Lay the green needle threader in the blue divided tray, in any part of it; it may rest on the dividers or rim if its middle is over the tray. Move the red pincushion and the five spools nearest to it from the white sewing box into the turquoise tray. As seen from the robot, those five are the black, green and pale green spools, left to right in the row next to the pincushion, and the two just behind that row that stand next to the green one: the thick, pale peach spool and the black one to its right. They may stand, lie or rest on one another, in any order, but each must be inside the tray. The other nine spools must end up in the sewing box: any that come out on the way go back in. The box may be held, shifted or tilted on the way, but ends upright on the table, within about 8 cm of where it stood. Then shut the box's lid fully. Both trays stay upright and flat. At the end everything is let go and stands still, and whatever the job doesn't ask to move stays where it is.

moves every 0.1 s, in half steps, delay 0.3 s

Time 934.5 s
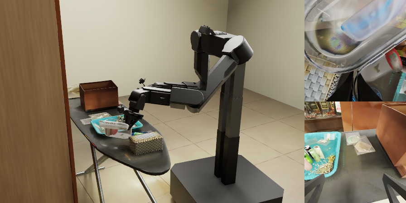C519 R472676751412536470468502595099e583674801 L472678641469591473430498572006e558635642

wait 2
L501518503496498499495
L500532504
L505544508496498494495
L508532501
L506522496
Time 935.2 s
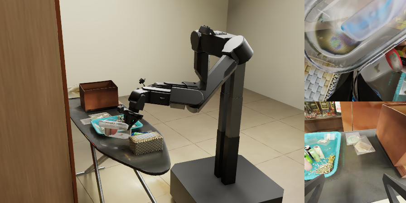C519 R472676751412536470468502595099e583674801 L471679642468591472430498571006e558635643

L504518495498502499495
L506522500
L509524499501502498495
L507518498
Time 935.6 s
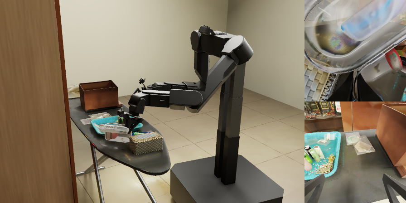C519 R472676751412536470468502595099e583674801 L471684642470591470430500571006e558637646

L505516498
L504518500
L504514500
L504510501
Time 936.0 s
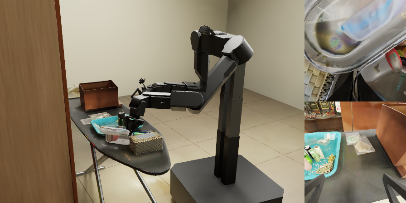C519 R472676751412536470468502595099e583674801 L472687643470591471431500572006e559639646

L504508501
L504508501
L504508501
L504508501
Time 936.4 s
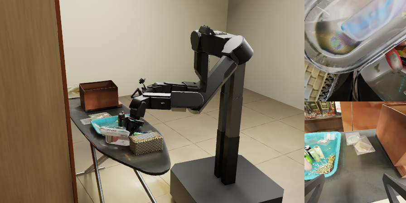C519 R472676751412536470468502595099e583674801 L472688642470591471430500572006e559639646

L504508501
L504508501
L504508501
L504508501501502498532
L504508501501502498532
L505506498501500498524
L499494497500500500506
L497492497
L495490496
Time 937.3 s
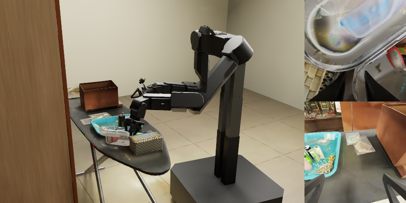C519 R472676751412536470468502595099e583674801 L473690643471591472431500572034e559640647

L495492496
L497472497
L499456497
L485434501496506505500
L479420492493510506500
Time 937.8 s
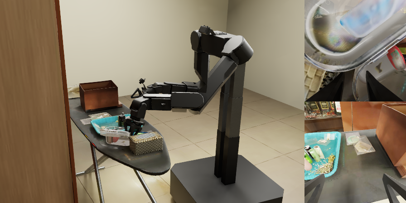C519 R472676751412536470468502595099e583674801 L474691643472592473431500572036e559640646

L479438492492524505500
L483462494490536503500
L493482495492536499500
L491482495492536499500
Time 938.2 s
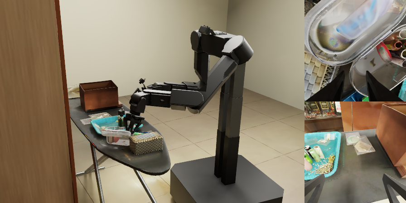C519 R472676751412536470468502595099e583674801 L473682645471592475435500576036e559637644

L488478498492536499500
L484476498491536501500
L484478498491536501500
L486482497492536499500
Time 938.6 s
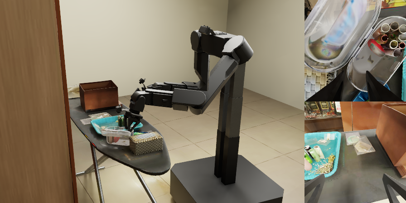C519 R472676751412536470468502595099e583674801 L471681646467592480458505591036e561634639

L487482495492536499500
L486482491492534499500
L490486488488532498500
L492490482484530496500
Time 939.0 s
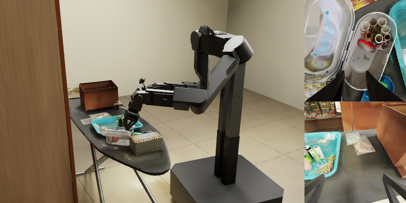C519 R472676751412536470468502595099e583674801 L469679649463592487486509599036e561631635

L490492486484530496500
L490492486482530496500
L491490484482530498500
L490490481482530498500
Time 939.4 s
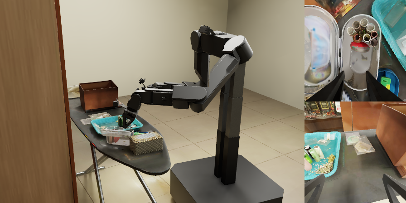C519 R472676751412536470468502595099e583674801 L467678651462592491513515598036e560626632

L489490479480530497500
L489490479480530497500
L489492483482532498500
L489492483482532498500
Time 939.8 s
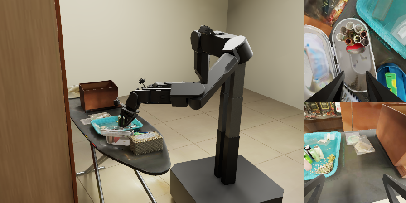C519 R472676751412536470468502595099e583674801 L466678653463592492537523590036e558621631

L489492483480530497500
L488490487480530497500
L490492488482532498500
L488492491482532498500
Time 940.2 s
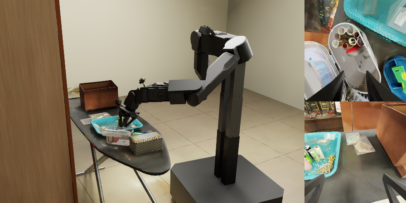C519 R472676751412536470468502595099e583674801 L465678652463592491559531574036e555616631

L489492496484534498500
L487490500485534501500
L487490495484534503500
L489492496485534501500
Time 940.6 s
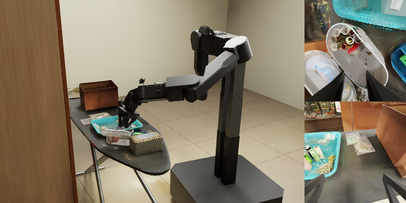C519 R472676751412536470468502595099e583674801 L464679651463592490576536554036e552610632

L491490497485534501500
L489488496484536503500
L491490497485536501500
L492492499485534501500
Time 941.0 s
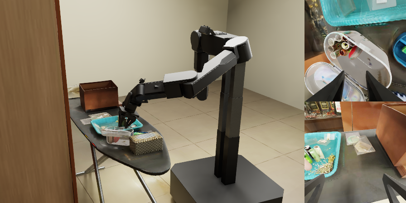C519 R472676751412536470468502595099e583674801 L463679652460591493587540529036e549605633

L492492499484534503500
L494492500485536501500
L495492502485538501500
L493490506484538503500
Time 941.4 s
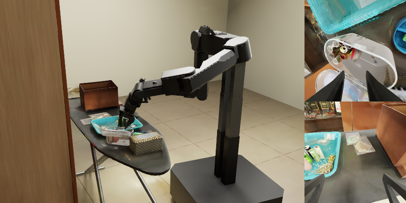C519 R472676751412536470468502595099e583674801 L463680652458590496590543503036e547600635

L494492511487538501500
L494494511487538501500
L493498506490522503500
L495502507496508500500
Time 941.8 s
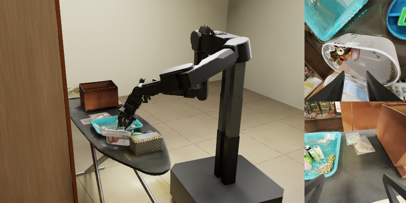C519 R472676751412536470468502595099e583674801 L463680651457590499588541476036e545596636

L495506509
L495510507e498514506
L497514497e500518504
L502520501
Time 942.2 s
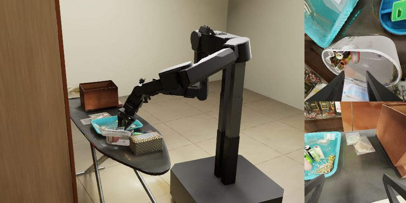C519 R472676751412536470468502595099e583674801 L462681652457590501584541464036e544595637

L503518499
L499508502
L499504502
L499504502
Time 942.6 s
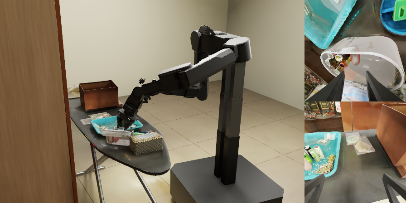C519 R472676751412536470468502595099e583674801 L462683651456590500584540463036e543596638

L499504502
L499504502
L500504504
L501504503
hold
